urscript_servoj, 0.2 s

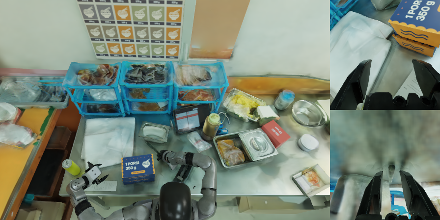R joints -101 -24 101 9 -62 -17 22, 328 86 12, 45 48 -75, -75 66 -2, 25. L joints 60 79 59 22 -56 -19 -79, 175 363 125, 64 -47 -61, -72 -63 -28, 59. Camera -124 37 1131, 57 3 -82, 5 -100 1
servoj([-1.7582, -0.4252, 1.7580, 0.1656, -1.0857, -0.2952, 0.3887]) # right
rq_move(178) # right
servoj([1.0467, 1.3735, 1.0373, 0.3813, -0.9836, -0.3295, -1.3748]) # left
rq_move(70) # left

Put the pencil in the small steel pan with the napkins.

servoj([-1.7563, -0.4202, 1.7627, 0.1682, -1.0862, -0.2936, 0.3894]) # right
rq_move(191) # right
rq_move(68) # left
